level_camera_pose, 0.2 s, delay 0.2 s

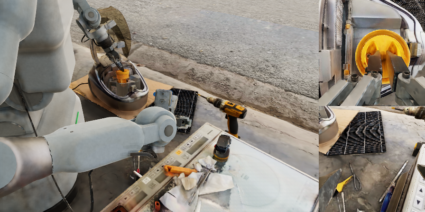R 47 551 704, 18 56 81, 97 1 -22, 100. L -182 610 1174, 42 91 4, 56 -22 -80, 9. Camera 828, 1 58 82, 100 -1 0
R512638426518556581597501478100 L455652544542591504556478420009

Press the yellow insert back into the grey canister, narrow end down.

R512638426518556581597501478101 L454656543542591504556478420000
